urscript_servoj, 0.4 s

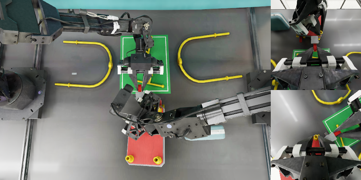R joints 15 27 7 -34 40 68, -58 41 49, 27 42 -87, 87 -49 3, 16. L joints 21 40 -6 -46 84 127, 23 17 53, -78 1 -63, -1 100 3, 11. Camera -134 3 680, 23 5 -97, 2 -100 -4
servoj([0.2549, 0.4751, 0.1195, -0.5998, 0.6991, 1.1813]) # right
rq_move(191) # right
servoj([0.3733, 0.6998, -0.1001, -0.7944, 1.4583, 2.2250]) # left
rq_move(210) # left

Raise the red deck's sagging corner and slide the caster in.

servoj([0.3648, 0.3644, 0.3255, -1.1092, 0.6546, 1.6926]) # right
rq_move(255) # right
rq_move(255) # left
